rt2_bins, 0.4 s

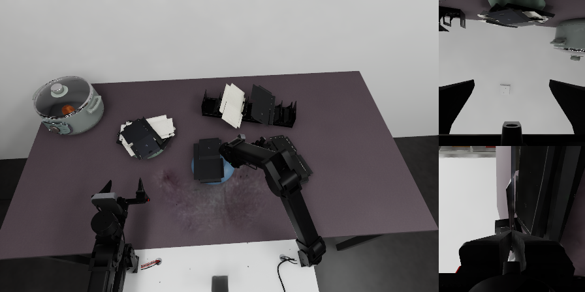R 435 -230 74, 49 -83 -26, -10 25 -96, 1. L 243 319 183, 99 0 -14, -1 100 -9, 106. Camera -97 -3 986, 51 -1 -86, -3 -100 -1

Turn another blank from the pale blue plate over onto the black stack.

0 126 129 129 154 139 129 159 128 128 128 128 128 128 0
